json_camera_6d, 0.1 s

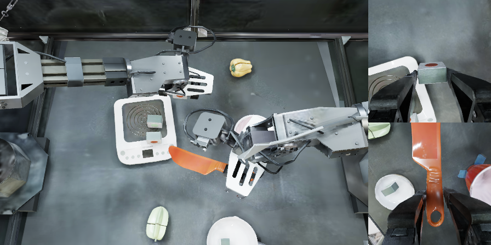R 101 98 669, -22 37 90, 41 -81 43, 23. L -10 -78 824, 2 6 100, 99 11 -2, 36. Camera 823, 0 -39 -92
{"right": {"position": [0.101, 0.098, 0.669], "rotation": [-0.886, -0.464, -0.029, 0.408, -0.806, 0.429], "gripper": 0.023}, "left": {"position": [-0.010, -0.078, 0.824], "rotation": [0.109, -0.992, 0.057, 0.994, 0.108, -0.022], "gripper": 0.036}}

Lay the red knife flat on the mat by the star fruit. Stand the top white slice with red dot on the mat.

{"right": {"position": [0.053, 0.129, 0.718], "rotation": [-0.890, -0.367, -0.269, 0.243, -0.883, 0.402], "gripper": 0.000}, "left": {"position": [0.022, -0.085, 0.830], "rotation": [0.107, -0.993, 0.052, 0.994, 0.105, -0.041], "gripper": 0.000}}
